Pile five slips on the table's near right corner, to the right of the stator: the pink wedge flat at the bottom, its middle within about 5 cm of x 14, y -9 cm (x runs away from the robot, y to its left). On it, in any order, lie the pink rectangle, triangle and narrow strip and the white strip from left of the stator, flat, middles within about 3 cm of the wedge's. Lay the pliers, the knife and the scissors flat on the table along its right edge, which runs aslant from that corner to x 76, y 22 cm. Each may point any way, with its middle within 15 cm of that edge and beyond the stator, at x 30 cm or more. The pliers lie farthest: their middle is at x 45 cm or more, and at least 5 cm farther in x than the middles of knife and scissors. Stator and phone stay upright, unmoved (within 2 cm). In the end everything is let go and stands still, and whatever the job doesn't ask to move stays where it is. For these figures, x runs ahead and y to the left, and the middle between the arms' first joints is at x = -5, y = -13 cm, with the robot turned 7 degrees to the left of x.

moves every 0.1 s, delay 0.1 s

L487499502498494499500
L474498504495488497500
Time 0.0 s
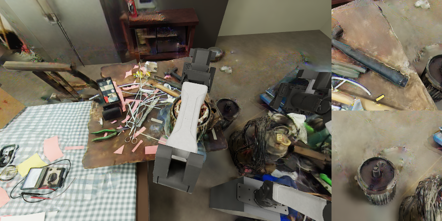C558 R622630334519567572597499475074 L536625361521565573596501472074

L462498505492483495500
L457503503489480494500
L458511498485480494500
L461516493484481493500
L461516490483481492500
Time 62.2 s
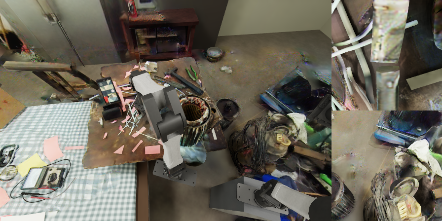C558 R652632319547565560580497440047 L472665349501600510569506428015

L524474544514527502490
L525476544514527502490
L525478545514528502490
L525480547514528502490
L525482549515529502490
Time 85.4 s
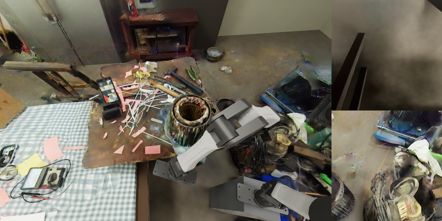C558 R652632319547565560580497440047 L576679311481598499509501400034

L505500497498502498500
L505500497498502498500
L505499497498501498500
L504499497
L504499497
L503499498
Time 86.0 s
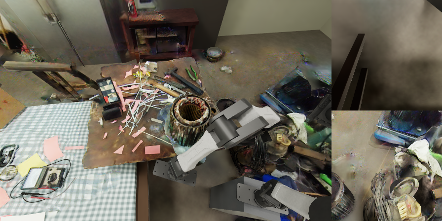C558 R652632319547565560580497440047 L576679311481598499508501400034

L503499498
L503499499
L502499500
L502499501
L502499501
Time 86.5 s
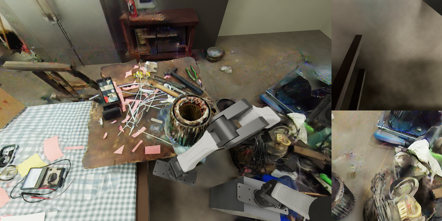C558 R652632319547565560580497440047 L577679311482598498508500400034

L502499501
hold
hold
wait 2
L500500500501500500514
L500500500501500500512
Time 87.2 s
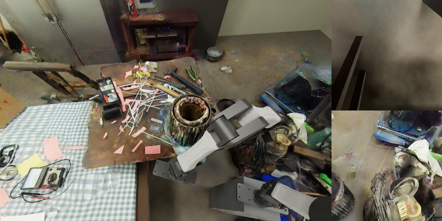C558 R652632319547565560580497440047 L577679311482598498508500400044

L499500500500500500507
hold
hold
hold
hold
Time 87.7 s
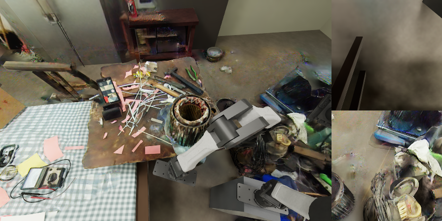C558 R652632319547565560580497440047 L577679311482598498508500400045

hold
L500489502501499499500
L502479504
L505466509502496495500
L508456513504493492500
L506451518506490489500
L504449520506487488500
L502451522507485487500
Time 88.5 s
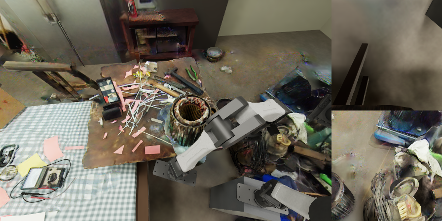C558 R652632319547565560580497440047 L582665317494600503517504402045

L500453523507484486500
L498455524507483486519
L497455525507482485519
L496456526508481485508
L494457526508481484500
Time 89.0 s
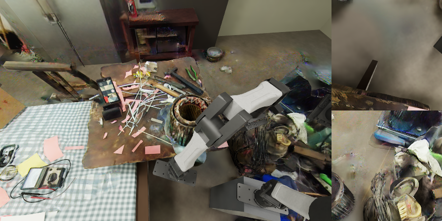C558 R652632319547565560580497440047 L581651328509599513539508408064

L491457526508481484500
L490458528508480484500
L487459528508479484500
L485460528508479484500
L480463526507478485500
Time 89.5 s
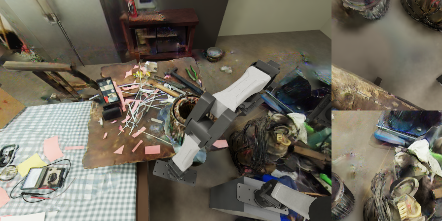C558 R652632319547565560580497440047 L576638340520595525563507422064

L478464526506478486500
L474467525506477487500
L472470523505477488500
L468474520504476489500
L466476518504476489500
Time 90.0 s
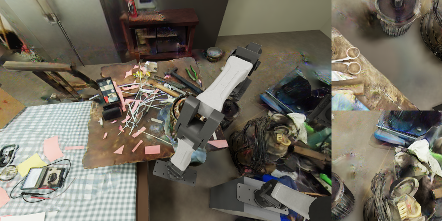C558 R652632319547565560580497440047 L565631350522591535582502443064

L463479516503476490500
L462482514503476490500
L460488510501476491500
L459493507500476492500
L459497504499476493500
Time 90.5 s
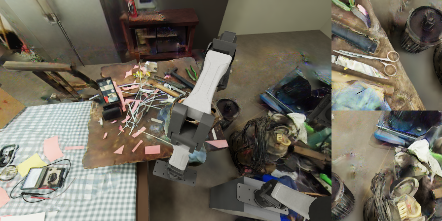C558 R652632319547565560580497440047 L547625358516588545597494475064

L459498503499476493500
L459499500499476493500
L458499499499476493500
L459501496499475493500
L459502493498475493500
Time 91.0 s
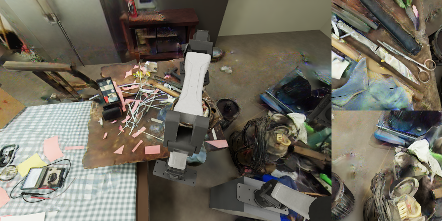C558 R652632319547565560580497440047 L530626360508588546599488505064

L461505489498476494500
L461506487497476494500
L463508484497476494500
L463509482497476494500
L465511478496476494500
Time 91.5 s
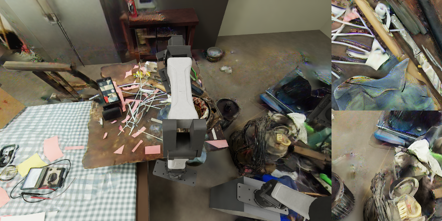C558 R652632319547565560580497440047 L513630357498590543591484538064

L467511476496476494500
L470512473496476494500
L472514470495476494500
L475516467494477494500
L477517466494477494500
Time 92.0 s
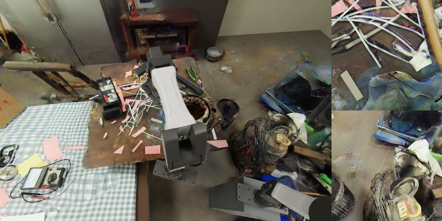C558 R652632319547565560580497440047 L496636347490594534571483568064

L481519463493477494500
L484519461493477494500
L487519459492477493500
L489520459492476493500
L493521458492476493500
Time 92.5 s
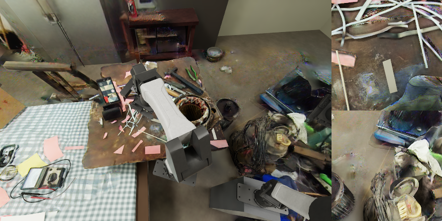C558 R652632319547565560580497440047 L488644333489597521546486588064

L496521457491477493500
L500521457491477493500
L502521457491477493500
L504515469494484495500
L506513472494486495500
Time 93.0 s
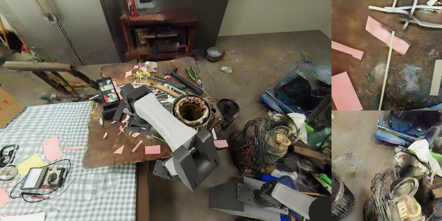C558 R652632319547565560580497440047 L486652319493599509519492598064

L506512476495487496500
L507513474495486495500
L507510478495489496500
L507508482496491497500
L507507485496492497500
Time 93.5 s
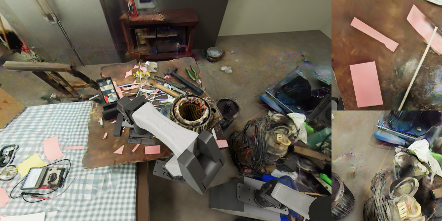C558 R652632319547565560580497440047 L487656313497600504507496600064

L507507485496492497500
L507506486496493497500
L507506486497494498500
L507506486497494498500
L507506486497494498500
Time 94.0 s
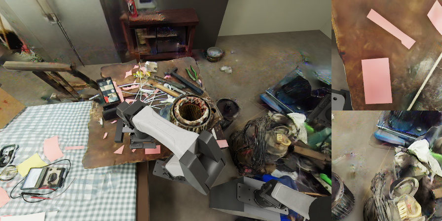C558 R652632319547565560580497440047 L488659309500600501498499600064

L506504488497495498500
L505503491497496499500
L504502493498497499500
L504502494
L504502494
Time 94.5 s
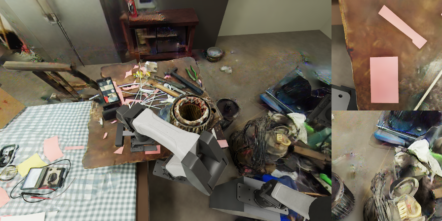C558 R652632319547565560580497440047 L489659307501600500496500600064

L504501494
L503501495
L501500497
L501501498
hold
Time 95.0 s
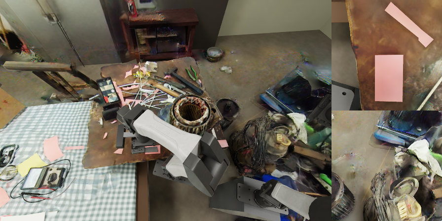C558 R652632319547565560580497440047 L490659306501600499494501600064

hold
hold
hold
L492509501
L485518502
L480528503
